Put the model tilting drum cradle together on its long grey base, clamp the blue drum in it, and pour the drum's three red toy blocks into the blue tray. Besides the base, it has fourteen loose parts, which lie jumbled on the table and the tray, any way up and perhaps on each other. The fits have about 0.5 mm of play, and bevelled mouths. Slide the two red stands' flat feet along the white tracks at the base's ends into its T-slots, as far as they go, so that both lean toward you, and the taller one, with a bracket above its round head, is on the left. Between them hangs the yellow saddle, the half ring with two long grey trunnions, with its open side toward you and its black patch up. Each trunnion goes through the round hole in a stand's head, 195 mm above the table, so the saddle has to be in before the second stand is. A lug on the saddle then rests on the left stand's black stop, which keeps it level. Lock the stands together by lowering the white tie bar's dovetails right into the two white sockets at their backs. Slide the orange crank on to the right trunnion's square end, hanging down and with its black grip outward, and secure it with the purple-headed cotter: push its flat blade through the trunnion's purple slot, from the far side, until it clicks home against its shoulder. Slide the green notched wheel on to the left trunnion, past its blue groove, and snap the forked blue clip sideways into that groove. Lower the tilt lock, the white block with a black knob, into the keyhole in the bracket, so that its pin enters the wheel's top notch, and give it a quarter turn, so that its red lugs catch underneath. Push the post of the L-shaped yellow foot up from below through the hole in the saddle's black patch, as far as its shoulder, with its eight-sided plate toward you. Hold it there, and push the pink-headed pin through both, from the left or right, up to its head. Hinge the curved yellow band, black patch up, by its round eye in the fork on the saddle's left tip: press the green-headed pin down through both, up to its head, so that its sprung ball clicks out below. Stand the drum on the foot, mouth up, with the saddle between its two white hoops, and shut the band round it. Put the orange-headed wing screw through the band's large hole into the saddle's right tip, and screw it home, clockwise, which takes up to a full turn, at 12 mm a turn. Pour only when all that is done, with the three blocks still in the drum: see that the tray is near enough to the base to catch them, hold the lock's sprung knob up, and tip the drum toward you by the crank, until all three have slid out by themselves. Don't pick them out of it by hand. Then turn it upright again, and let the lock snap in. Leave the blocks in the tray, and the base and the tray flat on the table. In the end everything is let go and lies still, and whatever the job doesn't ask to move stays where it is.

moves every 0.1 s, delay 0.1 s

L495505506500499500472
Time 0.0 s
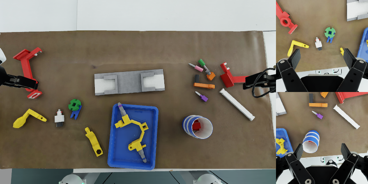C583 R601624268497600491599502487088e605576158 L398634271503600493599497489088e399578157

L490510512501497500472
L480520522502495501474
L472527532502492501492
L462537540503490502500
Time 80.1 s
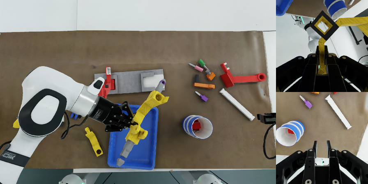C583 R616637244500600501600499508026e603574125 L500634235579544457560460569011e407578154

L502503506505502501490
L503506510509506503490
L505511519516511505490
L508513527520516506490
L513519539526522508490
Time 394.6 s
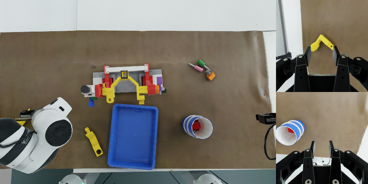C583 R616637244500600500600500509036e606574125 L387666249434574514575565509048e396575132

L464538492514455483500
L466539492514455483500
L469537492512458485500
L472535493511461487500
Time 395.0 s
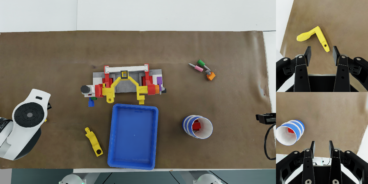C583 R616637244500600500600500509036e606574125 L376677247447585499573547550048e396575137

L477532493508467489500
L481531493507470490500
L485530493505476493500
L487529493504481495500
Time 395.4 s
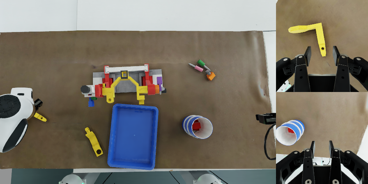C583 R616637244500600500600500509036e606574125 L368686246459591492558533575048e395575142

L492526493502487496500
L495525492501490497500
L498521491500493498500
L500517490500494498500
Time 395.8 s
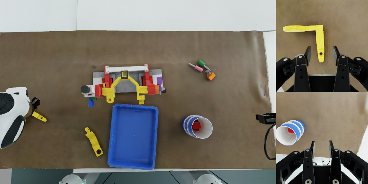C583 R616637244500600500600500509036e606574125 L363692246463592491550529581048e395576146

L501515489500495498500
L501514489500495498500
L501511489500495499500
L502510490500495499500
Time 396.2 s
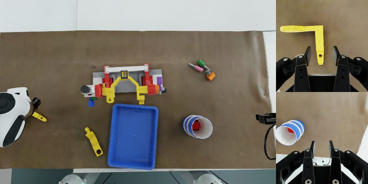C583 R616637244500600500600500509036e606574125 L363694246463592490549528582048e395576148

L503508490500496499500
L503507491500496499500
L503507490500496499500
L503507490500496499500
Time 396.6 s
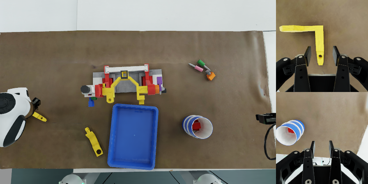C583 R616637244500600500600500509036e606574125 L362695246463592490549528583048e395576148

L503506491500497499500
L503503494
L503501497
L502498499
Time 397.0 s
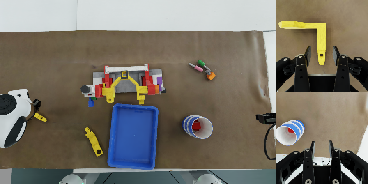C583 R616637244500600500600500509036e606574125 L363697244464593489546528584048e395576148

L501498500
L501498500
L500498499
L500498499
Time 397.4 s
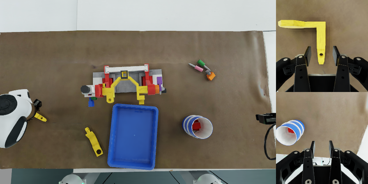C583 R616637244500600500600500509036e606574125 L363697244464593489546528584048e396576148

L500498499
L500498499
L500498499
hold
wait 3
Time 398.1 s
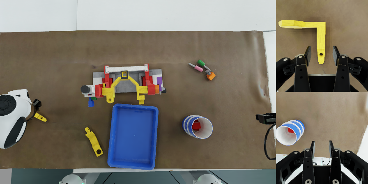C583 R616637244500600500600500509036e606574125 L363697244465593489546527584048e395576147

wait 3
L498503499
L497506499
L496509499
L495511499
L494513501
L493514502
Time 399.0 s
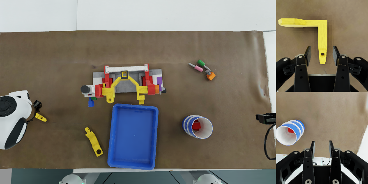C583 R616637244500600500600500509036e606574125 L363698242465593489546528584048e395576147

L492515503
L491516503
L490517504
L490518505
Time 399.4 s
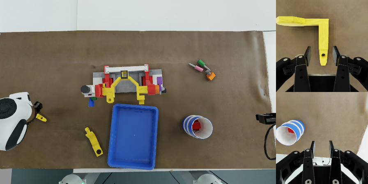C583 R616637244500600500600500509036e606574125 L362701241466593489546527585048e395576147

L489518505
L489518505
L489517506
L489516506
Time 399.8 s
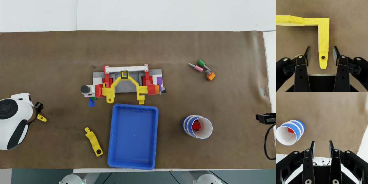C583 R616637244500600500600500509036e606574125 L362704241467594489546526585048e395576149

L489513506
L490511506
L491509506
L491507506
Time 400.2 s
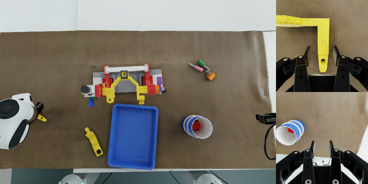C583 R616637244500600500600500509036e606574125 L361706241467594489546526585048e395577151

L491507506
L491506506
L493506505
L496504505
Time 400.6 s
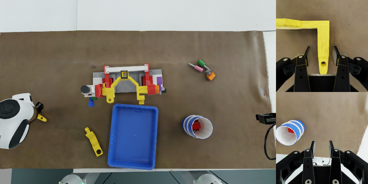C583 R616637244500600500600500509036e606574125 L359707241466593489547527584048e395577152

L498502504
L499499504
L500498503
L501498502
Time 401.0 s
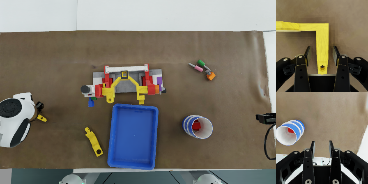C583 R616637244500600500600500509036e606574125 L358709242465593489546528584048e395577154

L501498500
L501499499
L501499498
L501499498
L500499498
L500499498
L500499498
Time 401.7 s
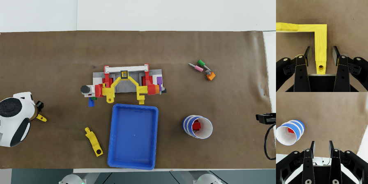C583 R616637244500600500600500509036e606574125 L359708243464593489546527584048e396577154

L500499498
hold
hold
L501499499499500499460
L501499500500500499460
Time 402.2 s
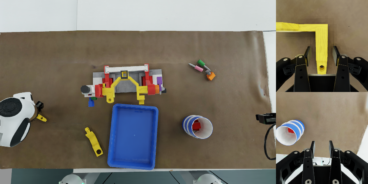C583 R616637244500600500600500509036e606574125 L359708242464593489546528584047e396577154

L501499500500500499460
L501500500500500499471
L501500500500500499477
L501500500500500499478
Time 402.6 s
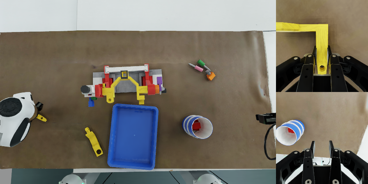C583 R616637244500600500600500509036e606574125 L358708242464593489546528584023e396577154

L501500500500500499478
hold
hold
hold
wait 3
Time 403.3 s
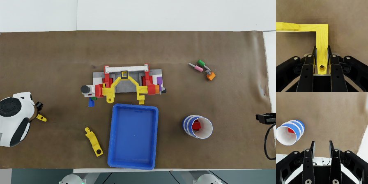C583 R616637244500600500600500509036e606574125 L358708242465593489546528584023e396577154

hold
hold
L501494500
L501488500
